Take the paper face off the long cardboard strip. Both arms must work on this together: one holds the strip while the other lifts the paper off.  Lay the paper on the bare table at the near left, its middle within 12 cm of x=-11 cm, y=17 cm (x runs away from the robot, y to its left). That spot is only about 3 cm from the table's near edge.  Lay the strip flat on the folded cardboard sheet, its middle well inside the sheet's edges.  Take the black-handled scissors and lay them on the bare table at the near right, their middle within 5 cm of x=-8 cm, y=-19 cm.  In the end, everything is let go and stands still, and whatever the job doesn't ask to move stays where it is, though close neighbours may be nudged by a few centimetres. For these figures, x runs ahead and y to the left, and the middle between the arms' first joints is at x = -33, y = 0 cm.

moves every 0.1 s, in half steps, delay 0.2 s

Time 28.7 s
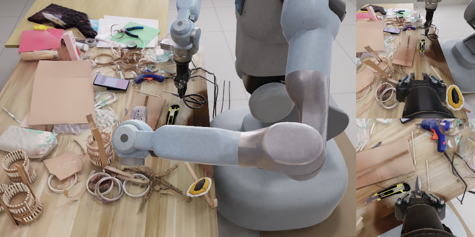C544 R503736528500600499550501586018e521619607 L478707431504578562600501493027e559628357

R504526509
R506516506
R504516505
R503516502
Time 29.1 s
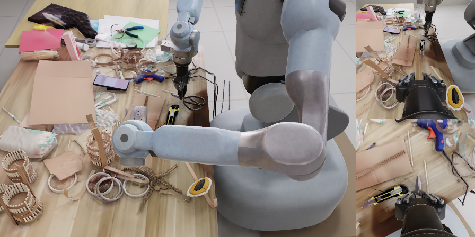C544 R503740530500600499553501585018e523621607 L478707431504578562600501493027e559628357

R505516503e512516500
R505516503e513516501
R505516503
R505512503
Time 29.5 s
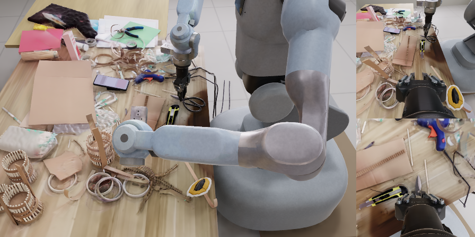C544 R503742530500600499552501585018e524623607 L478707431504578562600501493027e559628357

R503510502
R503508502
R503506502500500500515
R503504502500500500515
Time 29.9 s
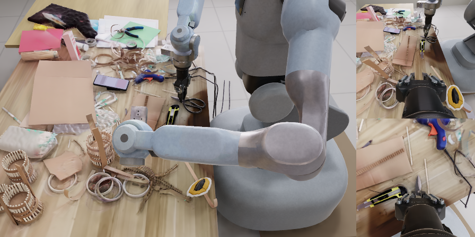C544 R503744530500600499552501585018e524624606 L478707431504578562600501493027e559628357

R505504503500500500513
R505504503
R507504504
R505502503
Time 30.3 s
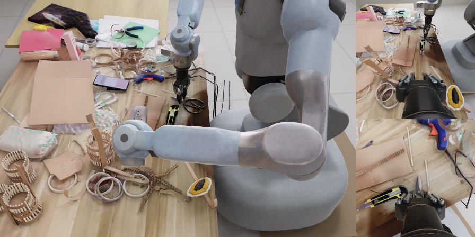C544 R503744530499600499552501585031e524624606 L478707431504578562600501493027e559628357

hold
hold
hold
hold
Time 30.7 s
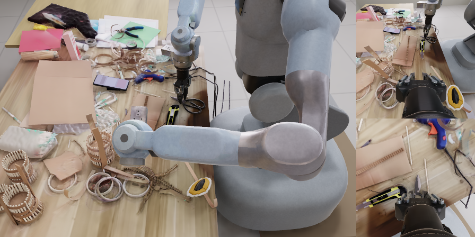C544 R503745530499600499552501585032e525624607 L478707431504578562600501493027e559628357

hold
R500464500
R500428500
R492408505
R491408514
R491416537e550456541
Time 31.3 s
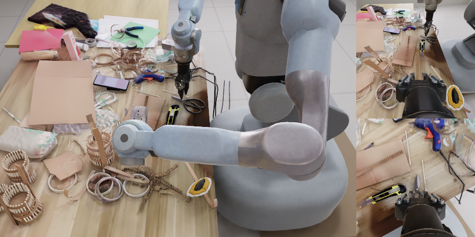C544 R504739531500600500553500585032e525621609 L478707431504578562600501493027e559628357

R489422552e562452544
R492432566
R491434570
R487434572
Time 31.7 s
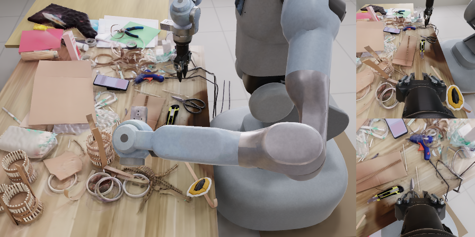C544 R503720541500600499552501585032e536610617 L478707431504578562600501493027e559628357

R486436571
R489460540
R491484511
R497496493
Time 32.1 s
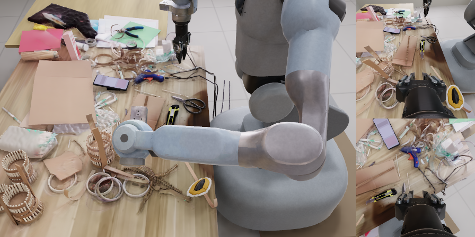C544 R502709555500600499553500585032e549598624 L478707431504578562600501493027e559628357

R496498495
R495498497
R497498498
hold
hold
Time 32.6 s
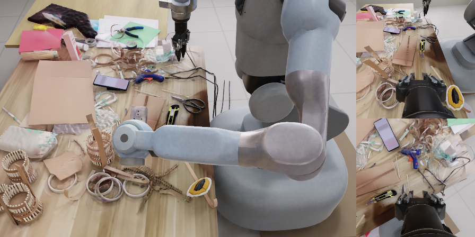C544 R502708555500600499552501585032e551597624 L478707431504578562600501493027e559628357

hold
hold
hold
hold
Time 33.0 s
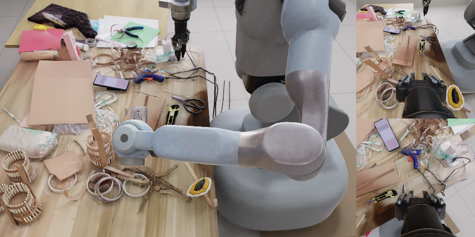C544 R501708555500600499552501585032e551597624 L478707431504578562600501493027e559628357

hold
hold
hold
hold
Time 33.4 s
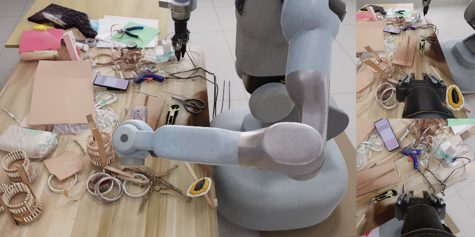C544 R501708555499600499552501585032e551597624 L478707431504578562600501493027e559628357

hold
hold
hold
hold
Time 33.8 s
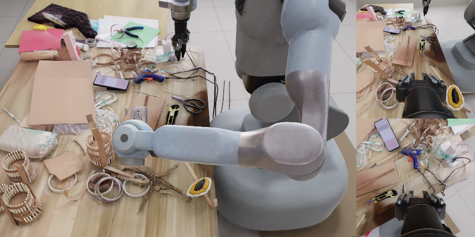C544 R501708555499600499552501585032e551597624 L478707431504578562600501493027e559628357

done
